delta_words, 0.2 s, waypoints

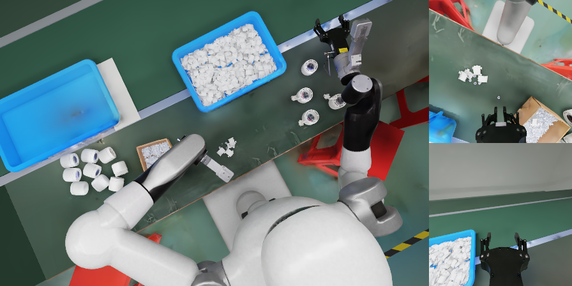R 374 879 437, -17 26 95, 98 0 17, 69. L -73 1073 22, -1 100 1, -58 0 -81, 16. Camera 1132, 0 100 5, 100 0 0

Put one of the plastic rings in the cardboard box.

R right 0 L right 9 down 13 away 1 tipaway 0 open 1
